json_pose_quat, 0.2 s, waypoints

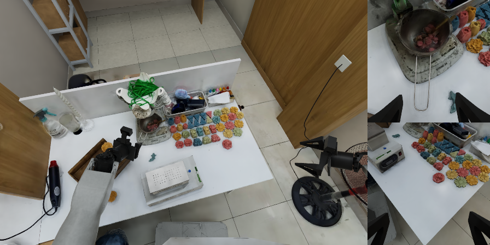R 396 -385 291, 39 73 -57, 88 -47 1, 89. L 494 286 162, 68 -26 -68, -34 -94 2, 59. Base. Head 0 60. Camera 160 59 942, 50 0 -87, 0 -100 0
{"right": {"position": [0.396, -0.385, 0.291], "rotation": [0.238, -0.758, -0.457, -0.401], "gripper": 0.089}, "left": {"position": [0.494, 0.286, 0.162], "rotation": [0.077, 0.904, -0.156, 0.391], "gripper": 0.059}, "base": [0.000, 0.000, 0.000], "head": [0.000, 1.053]}

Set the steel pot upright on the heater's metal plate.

{"right": {"position": [0.396, -0.385, 0.292], "rotation": [0.237, -0.757, -0.458, -0.400]}, "left": {"position": [0.524, 0.279, 0.143], "rotation": [0.086, 0.899, -0.169, 0.394], "gripper": 0.060}}
